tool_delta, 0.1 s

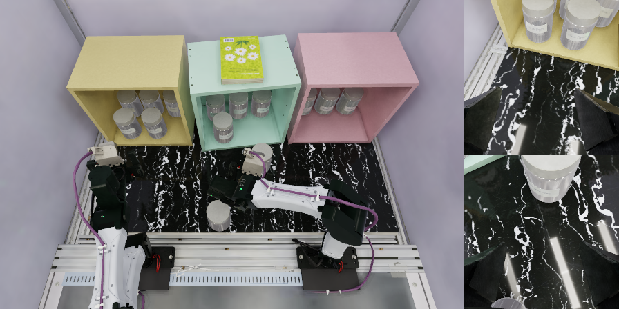R 54 861 382, 24 58 78, 95 1 -30, 86. L -369 779 412, -23 26 94, 97 1 24, 86. Camera 974, -1 87 49, 100 1 0

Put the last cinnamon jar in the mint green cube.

R517509511495508500501 L498497499501499500501
